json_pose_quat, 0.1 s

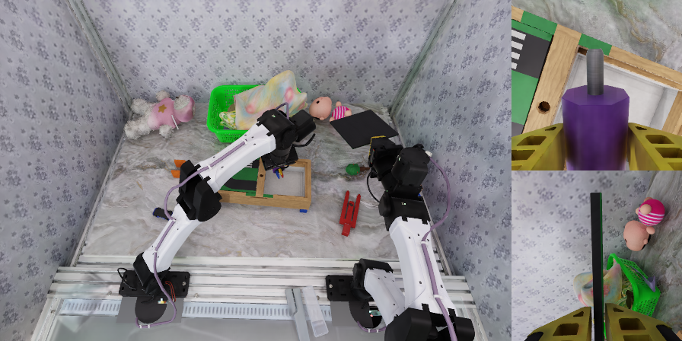R 333 -321 276, 98 3 -20, -19 -14 -97, 6. L 342 -56 151, 30 0 -95, 27 -96 8, 38. Camera -171 -8 869, 56 2 -83, 3 -100 -1
{"right": {"position": [0.333, -0.321, 0.276], "rotation": [0.423, -0.591, 0.499, -0.471], "gripper": 0.006}, "left": {"position": [0.342, -0.056, 0.151], "rotation": [0.020, 0.978, 0.141, 0.153], "gripper": 0.038}}

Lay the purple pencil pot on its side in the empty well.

{"right": {"gripper": 0.000}, "left": {"position": [0.330, -0.084, 0.141], "rotation": [0.021, 0.978, 0.105, 0.178], "gripper": 0.000}}
